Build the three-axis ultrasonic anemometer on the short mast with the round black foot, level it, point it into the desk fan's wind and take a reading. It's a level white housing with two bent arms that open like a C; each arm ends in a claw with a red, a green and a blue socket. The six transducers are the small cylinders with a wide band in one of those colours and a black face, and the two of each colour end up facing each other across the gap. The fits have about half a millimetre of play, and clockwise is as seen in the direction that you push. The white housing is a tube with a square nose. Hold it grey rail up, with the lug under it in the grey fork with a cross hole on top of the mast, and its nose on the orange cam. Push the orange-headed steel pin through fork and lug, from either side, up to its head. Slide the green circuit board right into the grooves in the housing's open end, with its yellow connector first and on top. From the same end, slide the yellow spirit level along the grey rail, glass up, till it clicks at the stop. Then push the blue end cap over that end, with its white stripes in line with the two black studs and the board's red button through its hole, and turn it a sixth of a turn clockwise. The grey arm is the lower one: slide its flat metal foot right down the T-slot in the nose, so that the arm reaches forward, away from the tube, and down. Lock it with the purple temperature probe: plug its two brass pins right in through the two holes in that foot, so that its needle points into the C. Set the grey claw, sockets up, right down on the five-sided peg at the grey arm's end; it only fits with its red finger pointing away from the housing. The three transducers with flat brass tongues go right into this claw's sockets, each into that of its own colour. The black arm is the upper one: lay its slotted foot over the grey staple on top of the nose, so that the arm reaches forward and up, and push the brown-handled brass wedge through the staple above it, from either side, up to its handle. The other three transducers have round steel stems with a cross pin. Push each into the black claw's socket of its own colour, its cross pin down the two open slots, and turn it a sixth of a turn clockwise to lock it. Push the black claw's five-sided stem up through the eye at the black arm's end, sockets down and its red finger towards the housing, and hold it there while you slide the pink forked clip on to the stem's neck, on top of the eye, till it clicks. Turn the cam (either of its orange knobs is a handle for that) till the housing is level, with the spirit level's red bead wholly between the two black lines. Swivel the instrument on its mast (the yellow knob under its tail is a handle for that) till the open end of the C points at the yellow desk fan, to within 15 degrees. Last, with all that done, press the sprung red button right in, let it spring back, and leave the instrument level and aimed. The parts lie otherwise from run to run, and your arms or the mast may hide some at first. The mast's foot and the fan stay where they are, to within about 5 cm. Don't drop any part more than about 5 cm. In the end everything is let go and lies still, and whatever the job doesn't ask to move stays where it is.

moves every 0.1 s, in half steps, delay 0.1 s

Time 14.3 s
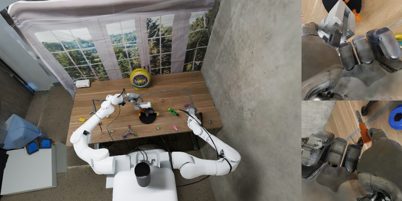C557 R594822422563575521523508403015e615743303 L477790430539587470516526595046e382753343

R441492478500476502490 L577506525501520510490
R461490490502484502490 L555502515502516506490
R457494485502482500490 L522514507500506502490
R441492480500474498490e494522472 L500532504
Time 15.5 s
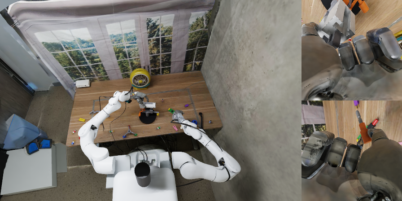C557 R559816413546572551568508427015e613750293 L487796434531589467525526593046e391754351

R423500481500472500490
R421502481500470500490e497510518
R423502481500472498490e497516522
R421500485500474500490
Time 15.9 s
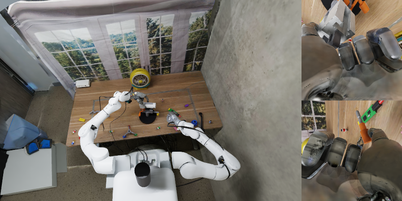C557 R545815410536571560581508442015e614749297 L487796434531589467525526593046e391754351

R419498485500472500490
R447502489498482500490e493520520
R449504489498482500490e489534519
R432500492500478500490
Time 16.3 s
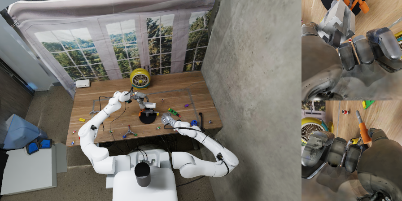C557 R533815408527571565589507455015e613751302 L487796434531589467525526593046e391754351

R419496489502472500490
R442500490500480500490e488530525
R444502493500482500490e480544525
R430500494500480502490
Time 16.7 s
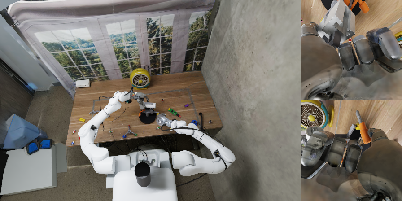C557 R522814407518570569595506469015e611755309 L487796434531589467525526593046e391754351

R418500493500474500490
R438500494500480500490
R440498496500482502490
R440502494500482500490
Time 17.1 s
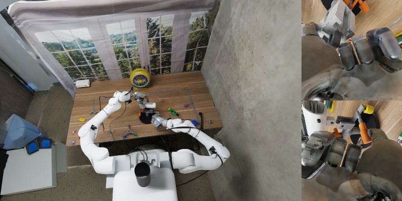C557 R510814406509570571598506482015e608761316 L487796434531589467525526593046e391754351

R438502492500482500490
R448500495500484502490
R456500495498488502490
R470504494498492500490
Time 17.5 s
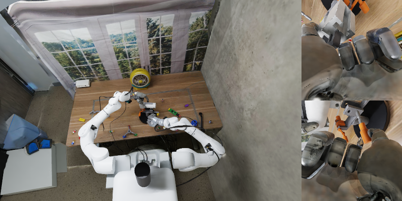C557 R500814406501570572600506493015e604765322 L487796434531589467525526593046e391754351

R482502503
R493504510
R497504512
R495504510
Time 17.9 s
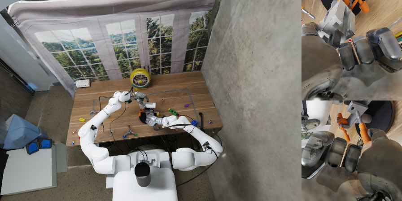C557 R498814408500570572600505495015e602767326 L487796434531589467525526593046e391754351

R496504508
R496504508
R496506504
R494506498
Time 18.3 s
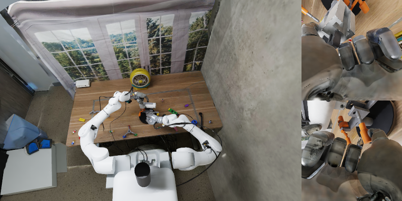C557 R499814411500570572600505495015e601767327 L487796434531589467525526593046e391754351

R494506494
R494506494
R494506494
R496504496
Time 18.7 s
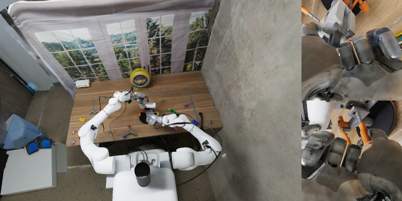C557 R498814411500570572600505495015e601767327 L487796434531589467525526593046e391754351

R498502496
R498500498
hold
L500506498502502502490
L498510498504502504490
L500510496
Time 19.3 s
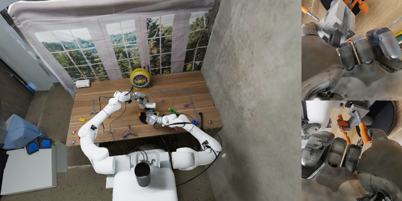C557 R498814410500570571600506495015e600767327 L487797434530590467525526593046e391754351

L500508496
L500506498
L500506500
L500504500
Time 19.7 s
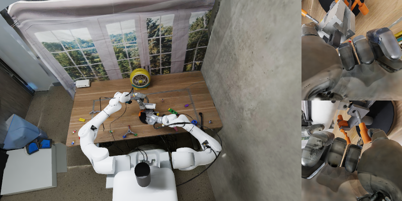C557 R498814410500570571600505495015e600767327 L487798433529590468525525593046e391755351

L500504500
hold
L500504500
L500504500
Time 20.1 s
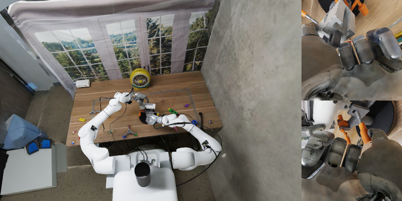C557 R498814410500570571600506495015e600767327 L487799433529590468525525593046e391755351

L500504500
L500504500
L500504500
L500510500
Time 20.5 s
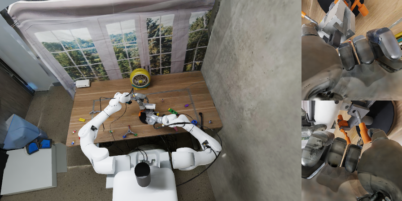C557 R498814410500570571600506495015e600767327 L487800433529590468525525593046e391755351

L500514500
L500514500
L502512500
L502512500
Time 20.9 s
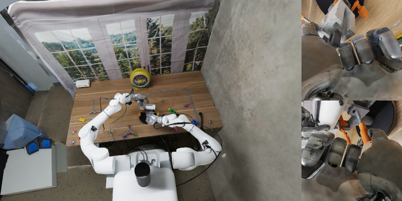C557 R498814410500570571600506495015e600767327 L487802433529590468525525593046e391756350

L502510500
L500506500
L502502500
L502502500
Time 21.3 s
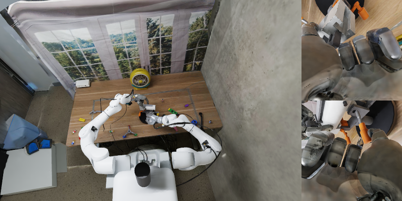C557 R498814410500570571600506495015e600767327 L487804433529590468525525593046e391756350

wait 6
R500500498
R500500494
R494500496500502496490
R490502499501502490490
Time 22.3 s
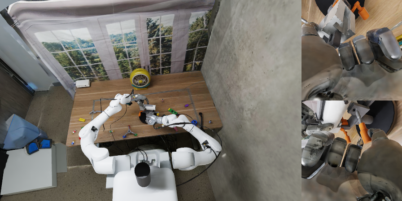C557 R498815410500570571600505495015e600768328 L487804433529590468525525593046e391756350

R482500501501502488490
R486496503502500494490
R492494506
R500498504
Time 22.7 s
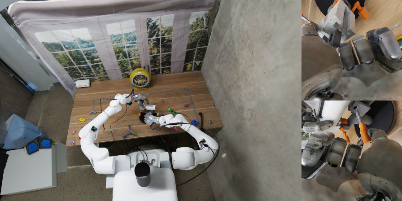C557 R496815410505570572600499494015e597770331 L487804433529590468525525593046e391756350

hold
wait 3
R502502502498502498490
R502502504
R502500506
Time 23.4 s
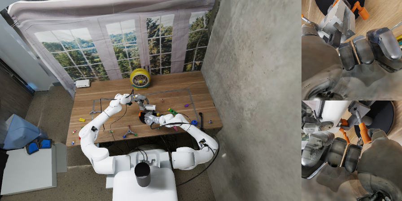C557 R496815410506570571600498493015e597770332 L487804433529590468525525593046e391756350

R502498504
R500498504
hold
R500502500
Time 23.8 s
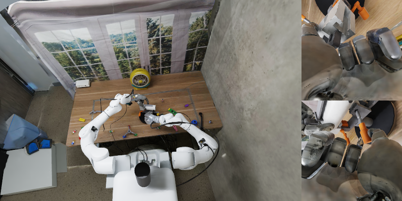C557 R496814411506570571600498493015e596769332 L487804433529590468525525593046e391756350

R502502500
R504502502
R502502504
R500502504
R500502504
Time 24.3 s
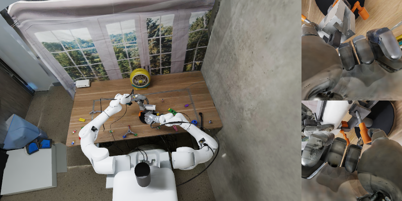C557 R496815412506570571600498493015e596770333 L487804433529590468525525593046e391756350

R498500504
R500498506
R502496506
R503498512
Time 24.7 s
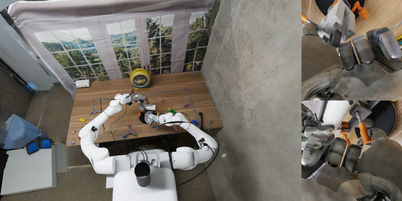C557 R496815413506570571600498493015e596770333 L487804433529590468525525593046e391756350

R503500518
R503502514
R503500514
R503500516
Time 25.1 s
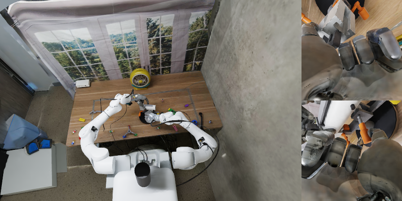C557 R496815415506570571600499493015e595769334 L487804433529590468525525593046e391756350

R503500516
R503500510
R504502506
R502502506
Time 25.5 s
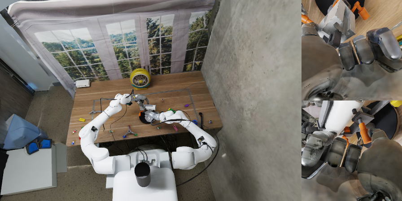C557 R497815417506570571600499493015e595769335 L487804433529590468525525593046e391756350

R502502506
R500500508
R500498506
R502498506
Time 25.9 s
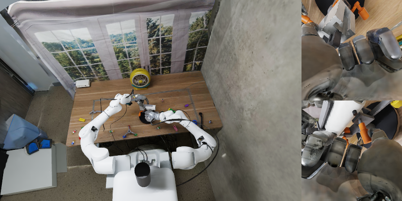C557 R497815417506570571600498494015e595769336 L487804433529590468525525593046e391756350

R502498508
R502498508
R503498510
R505498510
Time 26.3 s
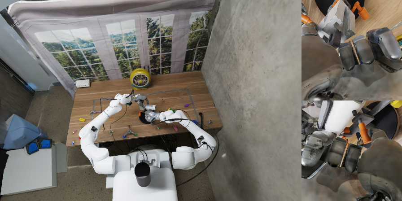C557 R497815417506570571600498494015e594769336 L487804433529590468525525593046e391756350

R503498512
R503500514
R503498514
R501496514
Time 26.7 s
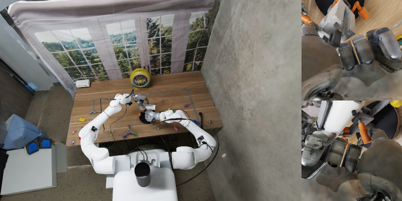C557 R497815418505571571600498494015e594769336 L487804434529590468525525594046e391756350

R503496516
R503494516
R505496516
R505496516 L500502496
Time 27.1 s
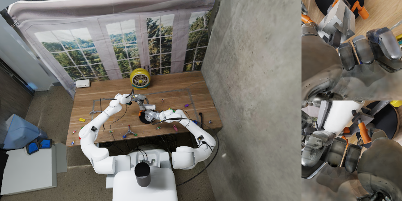C557 R497815418505571570600498495015e594769337 L487804434529590468525525594046e391756350

R505496518
R505496518
R500500500500500500490 L500502496
L502502496
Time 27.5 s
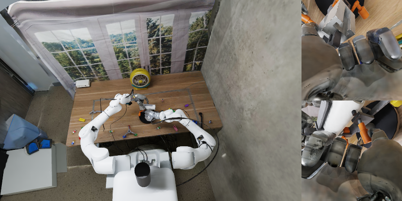C557 R496815418505571570600498495015e594769338 L487804434529590469524525594046e391756350

L502502496
L502502496
R502496504494498500490 L502502496
R502492504488496501490 L500502496
R504492506492498500490
R504496506
R502500506
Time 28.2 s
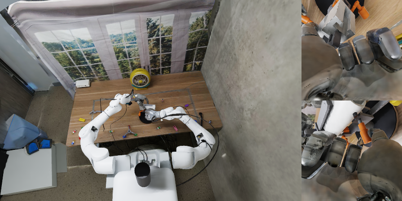C557 R497814418503575566600498497015e593768340 L487804434529590469524525594046e391756350

R502502508
R502500508
R500498508
R501496510
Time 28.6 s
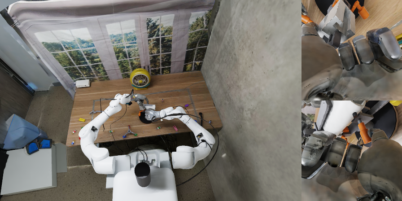C557 R497815418503575566600498497015e593768340 L487804434529590469524525594046e391756350

R501494510
R503496512
R503496512
R503498514
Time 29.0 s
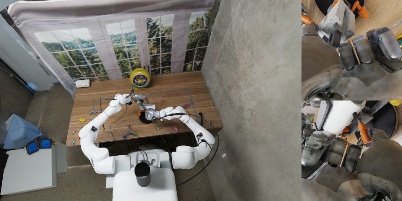C557 R497815418503575566600498498015e593768341 L487804434529590469524525594046e391756350

R503498516
R501498516
R501496518
R503494520 L502502496
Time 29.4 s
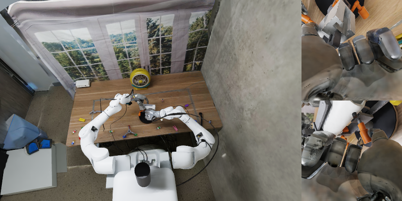C557 R497815418503576565600498498015e592768341 L487804434529590469524525594046e391756350

R505492520 L502502496
R505494520 L502502496
R505494522 L502502496
R505494522 L502502496
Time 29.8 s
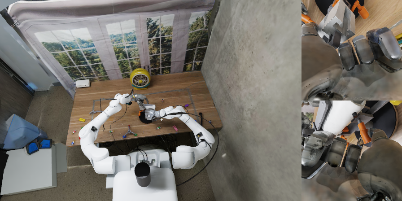C557 R496815419502576565600498499015e592767342 L487804434529590469524525594046e391756350

R507494524 L502502494
R507494522 L502502494
R507494522504504500490 L502502494
R507494522504504500490 L504502494
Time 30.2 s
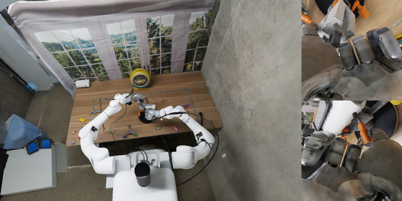C557 R496815419502576565600498499015e592767342 L486804434529590469524525594046e391756350

R507494522504504500490 L504502494
R507494520504506498490 L504502494
R509494521504506498490 L504502494
R509494521506504500490 L504502494
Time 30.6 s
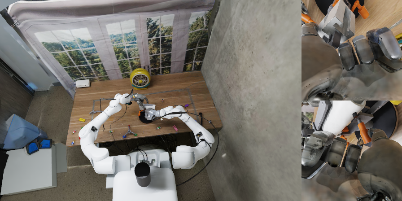C557 R496815419502576565600498499015e592767342 L486804435529591469524525594046e391756350

R509494521506504500490 L504502494
R509494521504506498490 L504502494
R507494520504506498490 L504502494
R507494520504504500490 L504502494
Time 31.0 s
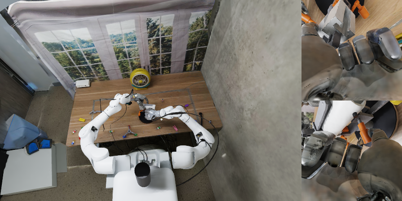C557 R496815419502576565600498499015e592768342 L486804435529591469524525594046e391756350

R509494521 L504502494
R509494521504504500490 L504502494
R509494521504506498490 L504502494
R509494521504506498490 L504502492
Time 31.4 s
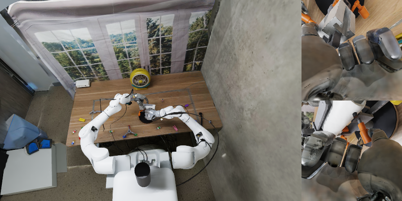C557 R496815419502576565600499499015e592767342 L486804435529591469524525594046e391756350

R509494521504504500490 L504502494
R509494521 L504502494
R509494521504504498490 L504502494
R509494521504506498490 L504502494
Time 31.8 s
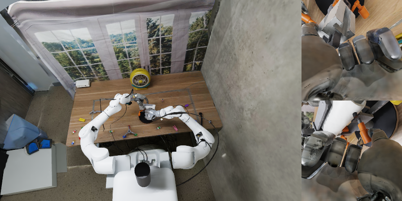C557 R496815419502576565600499499015e592767342 L486804435529591469524525594046e391756350

R509494521504506498490 L504502494
R509494521504506500490 L504502494
R509494521504504500490 L504502494
R509494521504504500490 L504502494
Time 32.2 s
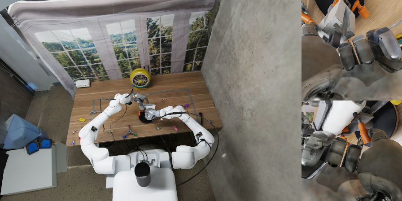C557 R496815419502576565600498499015e592768342 L486804435529591469524525594046e391756350

R509494521504506498490 L504502494
R509494521504506498490 L504502494
R509494521504504500490 L504502494
R509494521504504500490 L504502494
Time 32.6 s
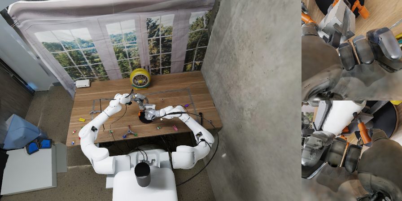C557 R496815419502576565600498499015e592768342 L486804435529591469524525594046e391756350

R509494521504504498490 L504502494
R509494521504506498490 L504502494
R509490521502506496490 L504502494
R509488523498506494490 L504502494
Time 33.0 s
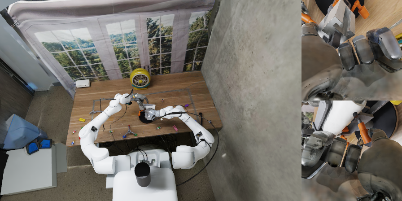C557 R496815419502576565600498499015e592767342 L486804435529590469524525594046e391756350

R511490523498504496490 L504502494
R511492525 L504502494
R511494525504506500490 L504502494
R511494525506506498490e508488504 L504502494
